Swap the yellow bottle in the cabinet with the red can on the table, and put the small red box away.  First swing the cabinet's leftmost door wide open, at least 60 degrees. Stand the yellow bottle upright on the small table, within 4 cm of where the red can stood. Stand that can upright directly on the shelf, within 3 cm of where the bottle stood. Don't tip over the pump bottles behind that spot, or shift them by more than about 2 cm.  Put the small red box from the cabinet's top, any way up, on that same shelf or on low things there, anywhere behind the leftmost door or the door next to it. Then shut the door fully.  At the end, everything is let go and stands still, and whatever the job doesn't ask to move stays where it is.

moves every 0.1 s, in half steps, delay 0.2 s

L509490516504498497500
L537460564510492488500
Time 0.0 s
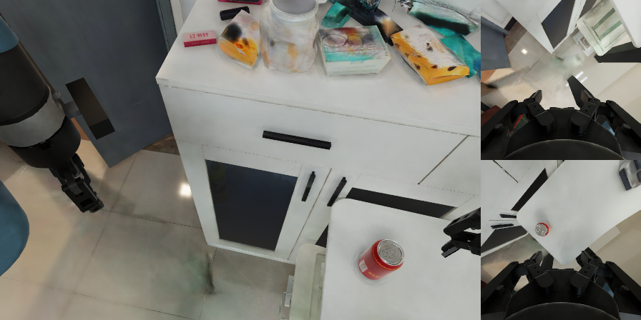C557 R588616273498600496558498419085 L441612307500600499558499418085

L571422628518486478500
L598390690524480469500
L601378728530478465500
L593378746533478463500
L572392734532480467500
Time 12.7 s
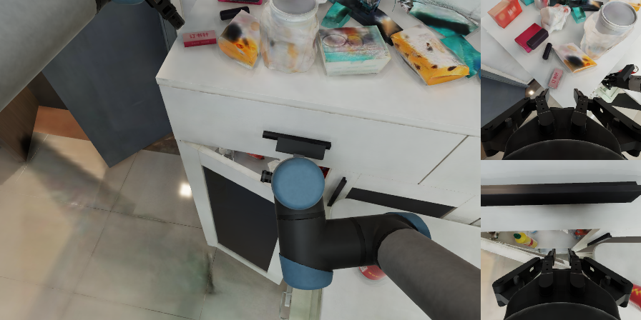C557 R533660338511587549597500477028 L471583384541588524551500414054

R473500497500496500500 L500506508
R473498495500494500500 L500504508500502500500
R464498493500492500500 L502506510500504500500
R464498493500492502500 L502506510500506500500
R464498493500492502500 L500506510
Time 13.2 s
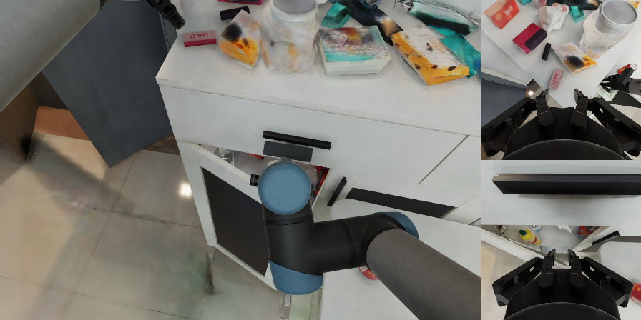C557 R527660336510587549598499481028 L472583385541588523549500413054

R464498493500492502500 L500506510500504500500
R463498491500492500500 L500506508500504500500
R463500491500494500500 L502506508500506500500
R473500495 L499504506
R474500495500494500500 L500504508
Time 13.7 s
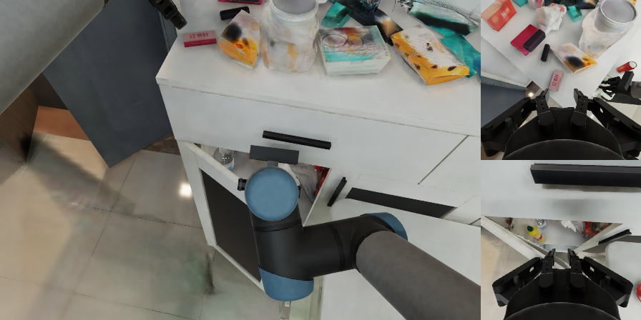C557 R519660334507587550599500486028 L473584386542588521545500411054

R472498493500494500500 L500506508500504500500
R465498489500492500500 L500506510
R463498489500494502500 L500506510500506500500
R465500489500492502500 L500506510
R465500489500492500500 L500508508500506500500
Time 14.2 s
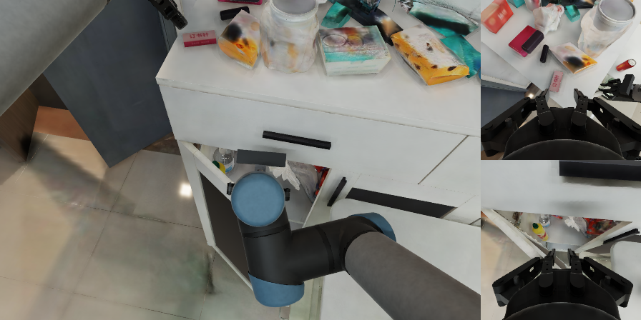C557 R513660332505586550600500490028 L473584387543588520542500409054

R465500489500492500500 L500508508
R463500487498494500500 L500506510500506500500
R474500491 L500504508
R472500491500496500500 L500504508498504500500
R472500491500494500500 L500506508
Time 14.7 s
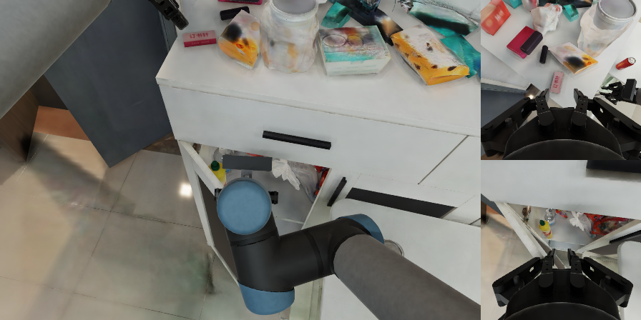C557 R507660329503587550600500495028 L473585388543588519539500408054

R465500489500492500500 L500506510500504500500
R465500487500492502500 L500506508500504500500
R465498487500494502500 L500506508500506500500
R465498487500494502500 L500506510
R465500487500494500500 L500508510500506500500
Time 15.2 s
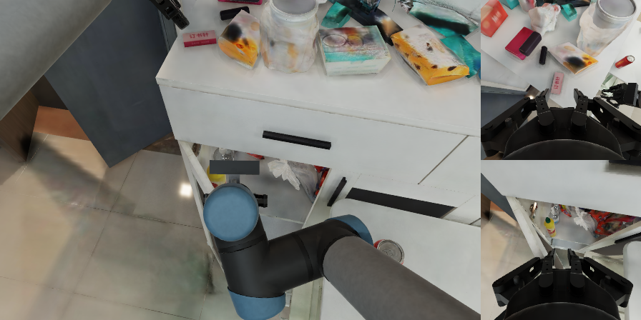C557 R501660327501587550600500499028 L474586389544588517536500407054

R465500487500492500500 L500506510
R474500491 L499506506
R476500491 L500504508500502500500
R474500491500496500500 L500506508500504500500
R465498489500494500500 L502506510500506500500
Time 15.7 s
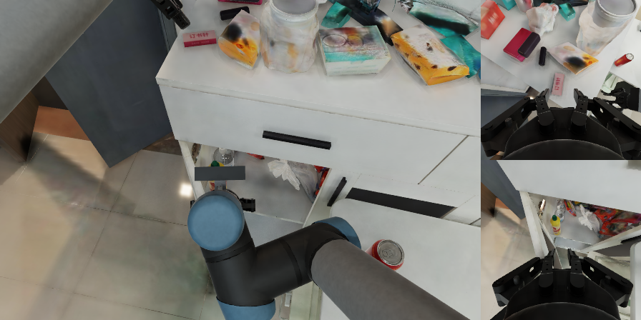C557 R494660324499587550600500503028 L474587390544588516533500406054

R465498489500494500500 L500508508
R465498487500494500500 L500506508498504500500
R465500487500494502500 L500508508498504500500
R465500487500494502500 L502506510500506500500
R465500487500494500500 L500508510
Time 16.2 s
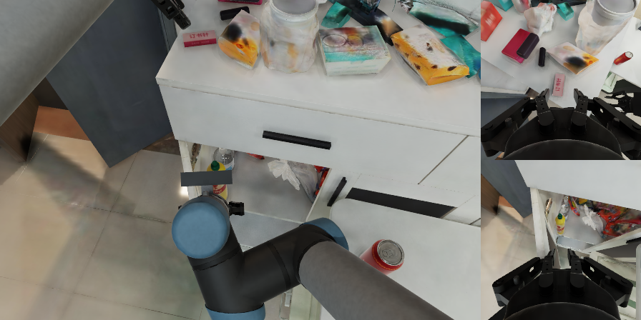C557 R488660321497586550600499507028 L475587392544588514530500405054

R476500491 L500506508500504500500
R474500491498496500500 L500508512498506498500
R474500491498496502500 L503510516500510498500
R465498489500494500500 L504512520500512500500
R469500490 L500510512500508500500
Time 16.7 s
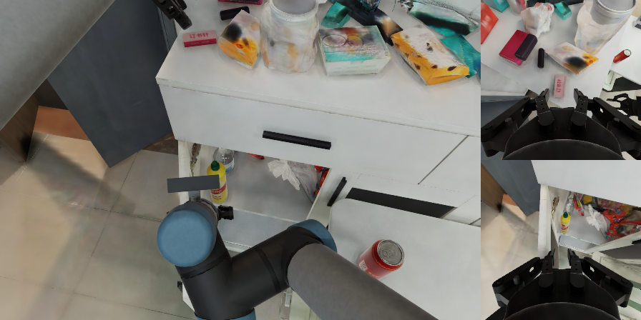C557 R482660319495587550599500510028 L476588393545588512525500403054

R472498491500496500500 L500504508
R485490495 L496504503
R496482499 L499502504
R502476502 L498504502
R505474503 L498502502
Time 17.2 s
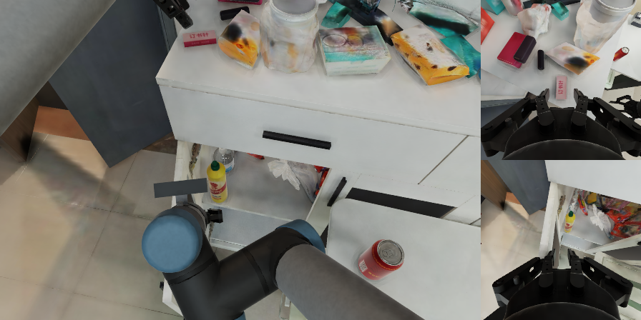C557 R477660316494587549599500513028 L476589394546588510521500402054

R503472504 L498504502
R503474504
R501478504
R503480504502498502540
R503480504502498502540
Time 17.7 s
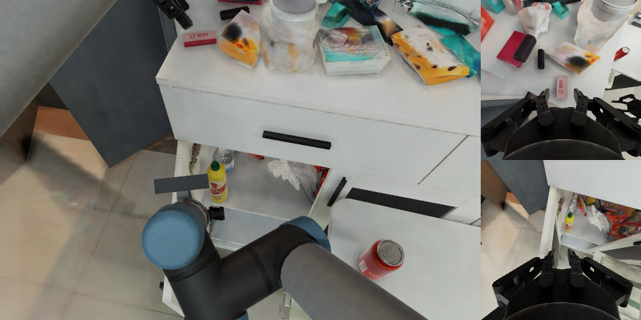C557 R478656316494587549599499513028 L476590395546588510521500402054

R505480503502500502540
R505482503500500502540
R505482503500500500532
R503484504500500500519
R503484504502500500506
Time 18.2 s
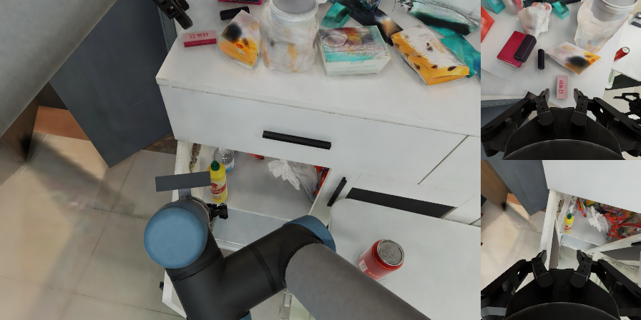C557 R479654316493587549599500514072 L476590395546588510521500402054

R503484504
R503484504
R502486502
R502486502
R502486502
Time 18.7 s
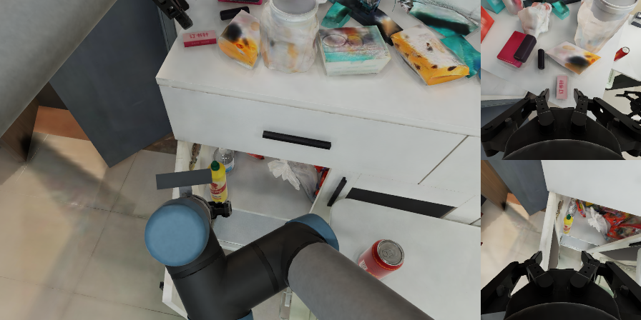C557 R480653316494587549599499514085 L476590395546588510521500402054

R503488504
R503488504
R503488504
R502486502
R502486502
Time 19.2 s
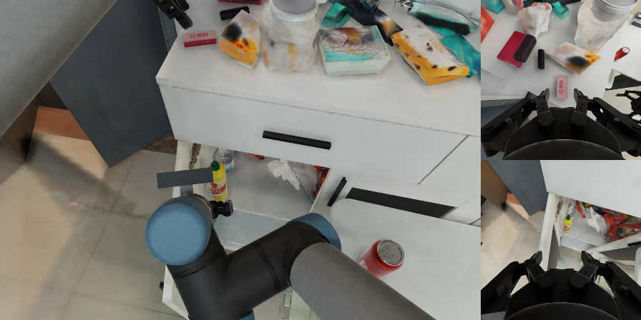C557 R481652317494587549599499514085 L476590395546588510521500402054

R502486502
R500488502
R500490502
R500490502
R500490502
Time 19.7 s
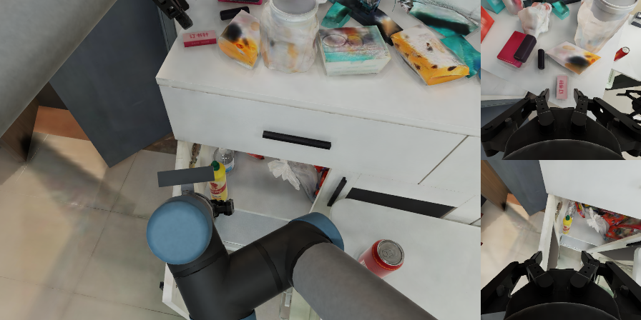C557 R481651316494587549599499514085 L476590395546588510521500402054

R498492502
R498494502
R500496502
hold
hold
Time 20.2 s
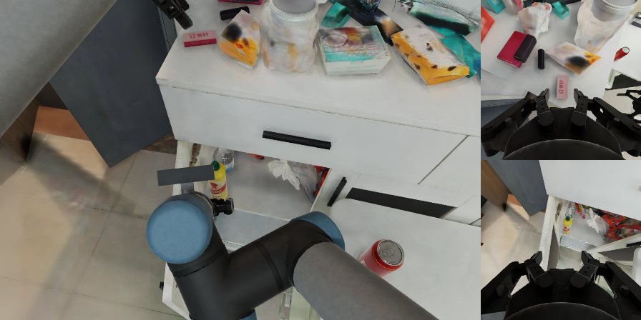C557 R481650317494587550599500514085 L476590395546588510521500402054

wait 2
R529498504500508500500
R612496508502528500500
R720494500506556499500
R811496474510580498500
R721498472508558498500
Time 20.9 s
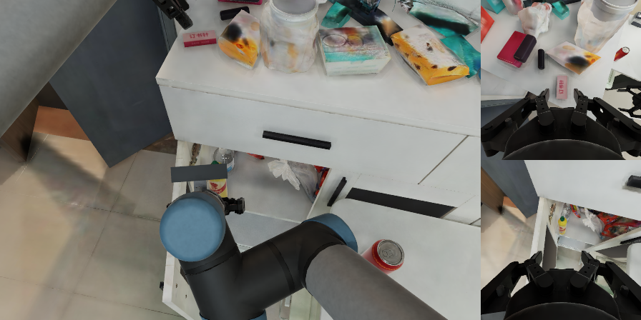C557 R492649318499586551600499504085 L476590395546588510521500402054

R729504441509564496500
R736512407511572496500
R709512415509564496500
R668514405509558496500
R634516406507550496500
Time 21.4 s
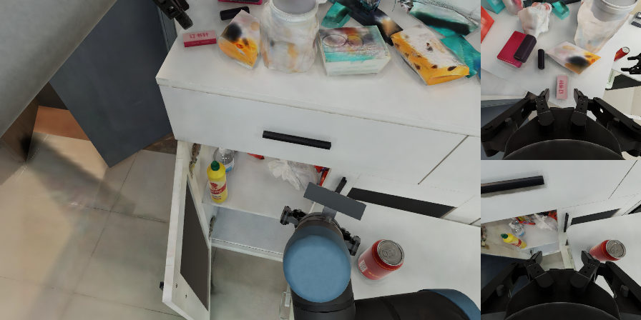C557 R550650305529582549587499451085 L476590395546588510521500402054

R636520397507552496500
R559510451504524497500
R514504487
hold
hold
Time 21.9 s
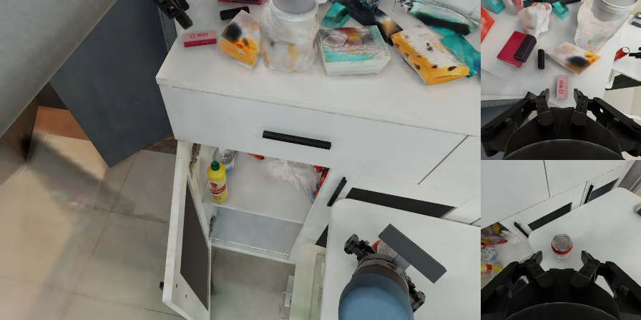C557 R574652289545579542568500427085 L476590395546588510521500402054

hold
L506510501
L511520502500502500500
L516530501
L516532501
L518532500500502500500
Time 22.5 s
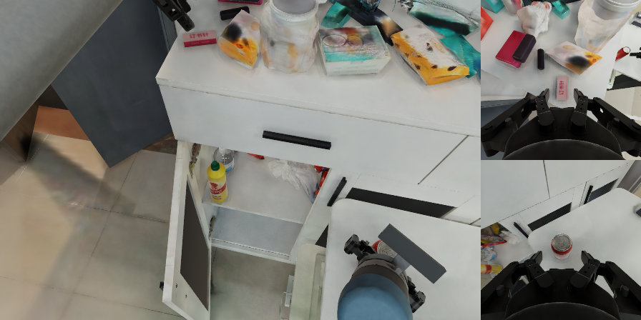C557 R574652289545579542568500426085 L477591395546588510521500402054

L516532501
L514526499
L514526499
L514526499
L514524499
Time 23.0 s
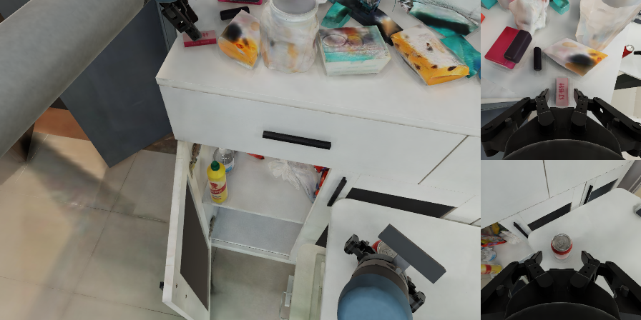C557 R574652289545579542568500426085 L480597396547588510520500402054

L510518498
L508512498498502502486
L506512499498502502486
L506508499498502502488
L504506497
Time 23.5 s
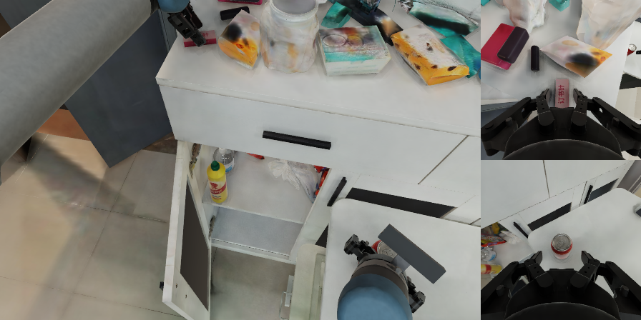C557 R574652289545579542568500426085 L482601396546588509519500402046

L504504497500500500460
L502502498500500500460
L502500498500500500463
L502498498500500500472
L502492498500500500472
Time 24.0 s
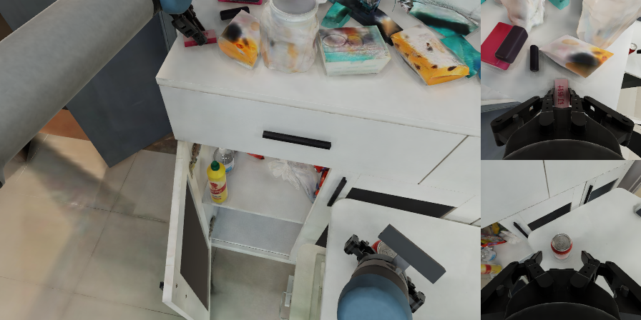C557 R574652289545579542568500426085 L482601396546588509519500402028

L500486498500500500472
L500474498
L499468496
L499462496
L499462494
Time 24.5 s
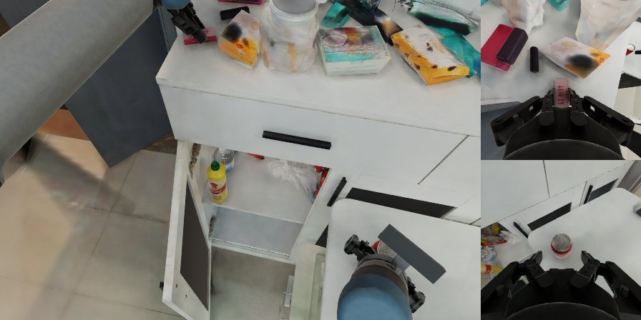C557 R574652289545579542568500426085 L482599396546588508519500402028

L499460496
L499462496
L499460496
L499462494
L499474496
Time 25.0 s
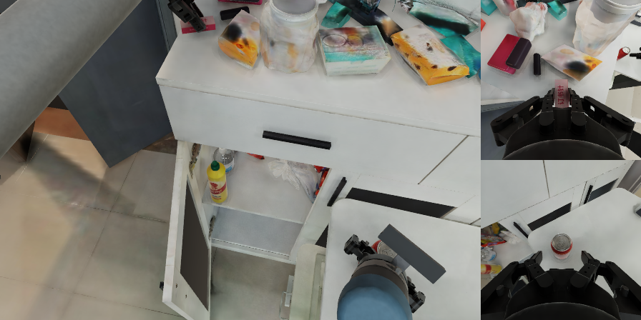C557 R574652289545579542568500426085 L482592395546588508519500402028

L498486498
L498492498
L500494498
L500494498
L498494500
L498496500
hold
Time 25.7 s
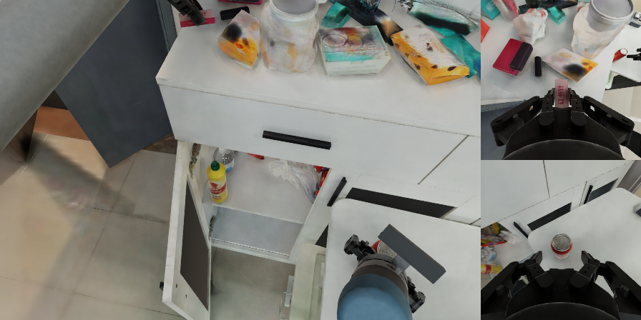C557 R574652289545579542568500426085 L482588394546588509519500402028

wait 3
L498496492500498500490
L492490471500492502490
L484482440500482502490
L475480407501472504490
L466482382500466502490
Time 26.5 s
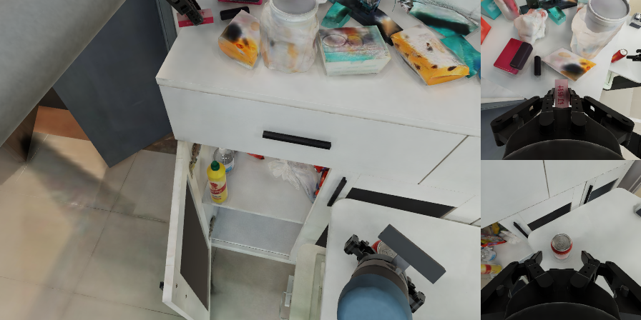C557 R574652289545579542568500426085 L481587391545589510522500402028

L454490362500460502490
L444502354502458500490
L437516352502456498490
L437530360503458495490
L438540374503460493490
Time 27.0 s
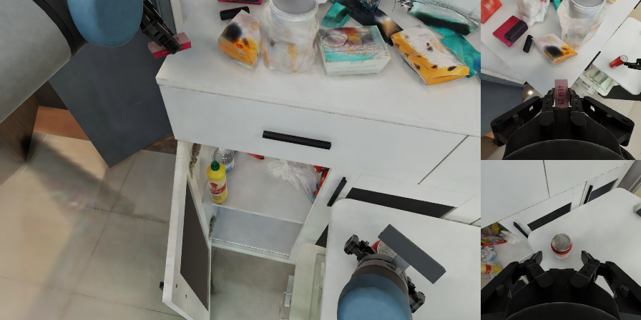C557 R574652289545579542568500426085 L471585364539589523549501413028

L444544395503466495490
L455540421503474495490
L472528451501484496490
L487514478502492498490
L499506494
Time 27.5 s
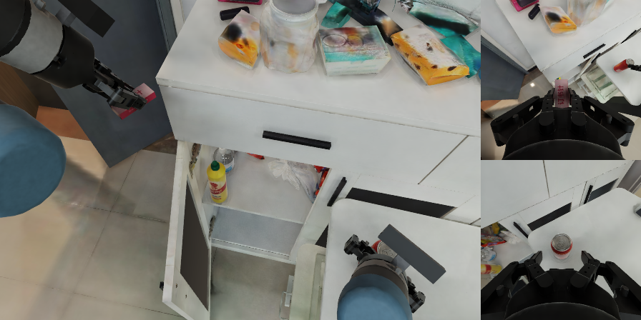C557 R574652289545579542568500426085 L458593339535587535570501429028

hold
L502504502
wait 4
L507510505498498500490
L524538518496494503490
L551578532493488507490
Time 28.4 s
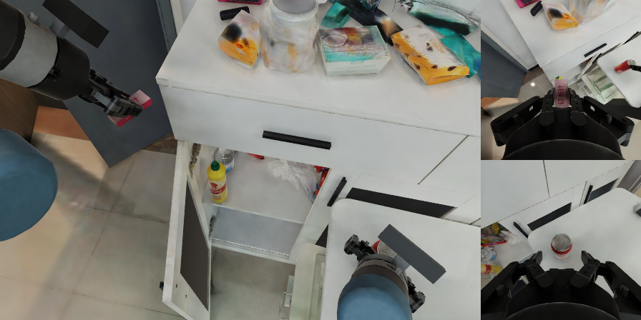C557 R574652289545579542568500426085 L458594337535586536572500430028

L579620545492482512490
L601654545493476514490
L615682536495472515490
L624700520499468516490
L623706502506468517490
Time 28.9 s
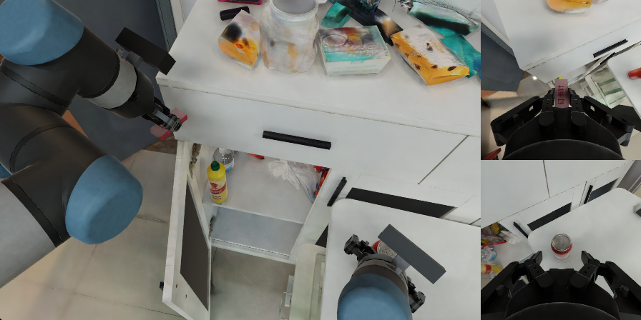C557 R574652289545579542568500426085 L472617345524590536580503440028

L616706480511468516490
L602698461517470513490
L585680448520472508490
L566656444522476506490
L548630443523480502490
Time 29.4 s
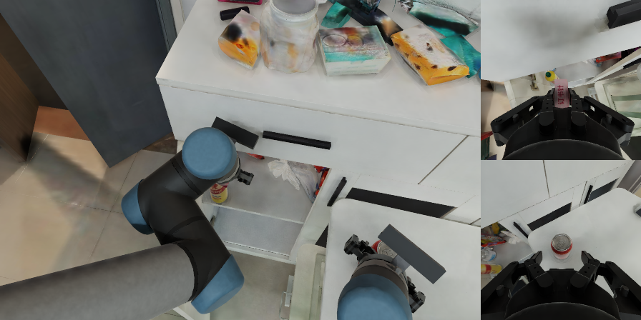C557 R574652289545579542568500426085 L498661343504589546591516462028

L534602448520486500490
L520574459518490498490
L511542475510494500490
L504520489
L501506496
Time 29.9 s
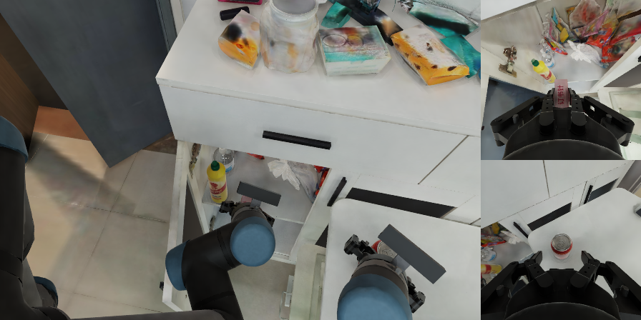C557 R574652289545579542568500426085 L507686332497581559595521477028

hold
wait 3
L506506507500498500490
L520524527497490496490
L539552553496478493490
L553584581493466487490
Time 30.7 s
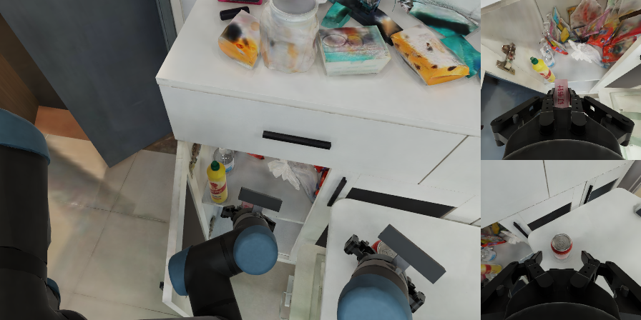C557 R574652289545579542568500426085 L508688332496580560595521478028

L556612603493458485490
L549638621491454484490
L536658627490450482490
L518672627490450482490
L501672616493452483490
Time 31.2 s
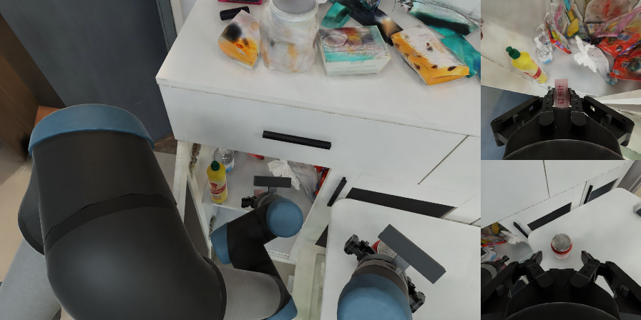C557 R574652289545579542568500426085 L520710352488584553599511505028

L488658600493458487490
L481628575496468491490
L481582549497478495490
L490538520497490496490
L495510507
